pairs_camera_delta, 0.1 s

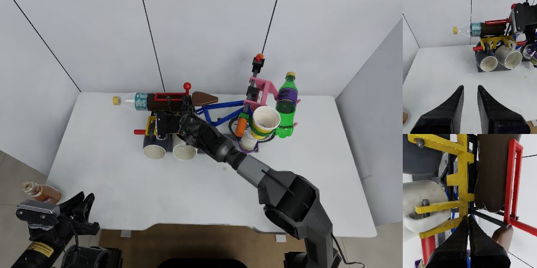R -48 -54 738, -13 -20 97, -2 -98 -21, 0. L -281 156 555, 17 -53 83, 98 13 -12, 19. Camera 850, -1 -49 -87

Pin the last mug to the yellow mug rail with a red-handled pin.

R: position x=+0 y=+0 z=+0 | L: position x=-6 y=+4 z=+0 rotation rx=-0.8 ry=-1.4 rz=-1.0 grip=+1
